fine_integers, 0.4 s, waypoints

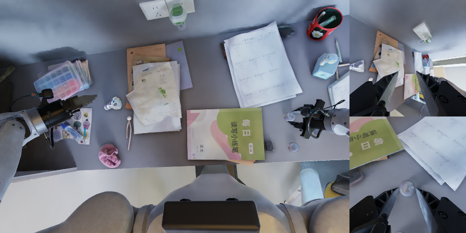R 240 -312 17, 25 43 -87, 86 -50 0, 39. L 320 360 280, 44 -69 -57, -3 -65 76, 42. Camera 152 -14 876, 15 18 -97, -6 -98 -19
23974,-31243,1672,-24348,-13995,-6454,3878,32019,36041,27991,22224,2049,5271,4165

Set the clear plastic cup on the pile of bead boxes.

23916,-31234,1908,-24349,-13996,-6456,3518,32042,36067,27973,22232,2048,5280,4091
